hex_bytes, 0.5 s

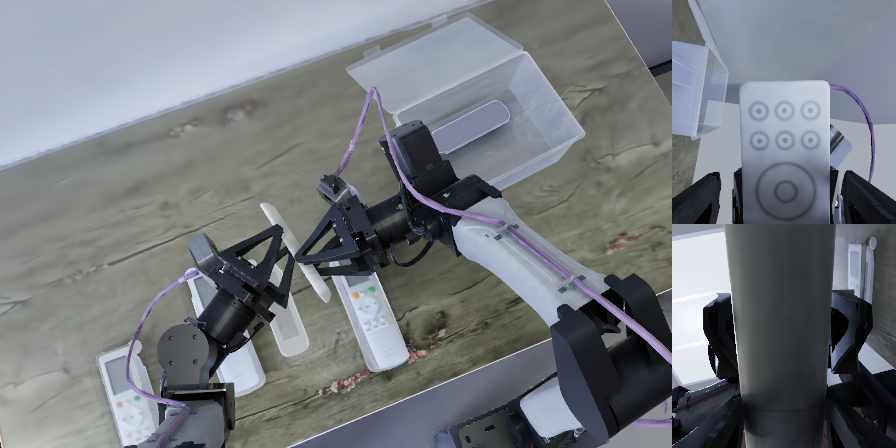R -31 819 224, -90 18 -41, 23 97 -7, 42. L -69 831 249, 58 -7 81, -21 -98 7, 61. Camera 1047, 0 95 32, 100 0 0

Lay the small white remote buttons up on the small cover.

8008008008008008008F57FE7FD8038008008007C8
